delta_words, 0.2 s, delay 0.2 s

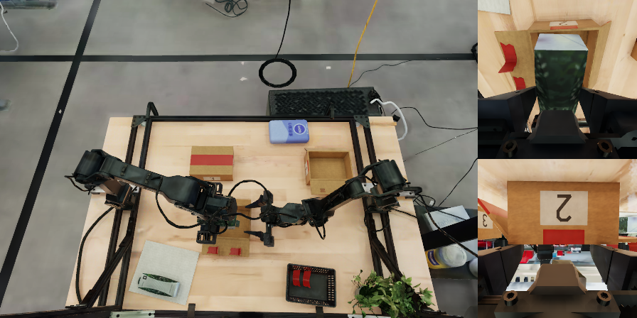R 12 985 218, -93 37 3, -3 0 -100, 79. L -85 904 204, 25 97 -3, 10 0 100, 52. Camera 1059, -2 91 41, 100 2 0

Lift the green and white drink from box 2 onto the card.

R right 0 tipaway 0 open 1 L left 90 down 5 near 55 cw 4 tipleft 1 close 41
